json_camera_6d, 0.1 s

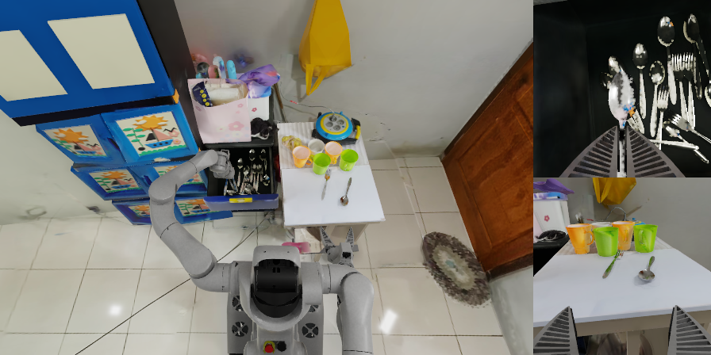R 306 230 1305, 5 -61 79, 100 4 -3, 119. L -214 -5 1604, -2 19 98, 100 9 0, 7. Camera 1290, -2 -52 -86
{"right": {"position": [0.306, 0.230, 1.305], "rotation": [0.018, -0.788, -0.616, 0.999, 0.044, -0.028], "gripper": 0.119}, "left": {"position": [-0.214, -0.005, 1.604], "rotation": [0.089, -0.977, 0.194, 0.996, 0.092, 0.003], "gripper": 0.007}}

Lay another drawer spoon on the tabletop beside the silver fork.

{"right": {"position": [0.306, 0.230, 1.305], "rotation": [0.018, -0.788, -0.616, 0.999, 0.044, -0.028], "gripper": 0.119}, "left": {"position": [-0.183, -0.022, 1.548], "rotation": [0.139, -0.975, 0.176, 0.988, 0.124, -0.093], "gripper": 0.000}}
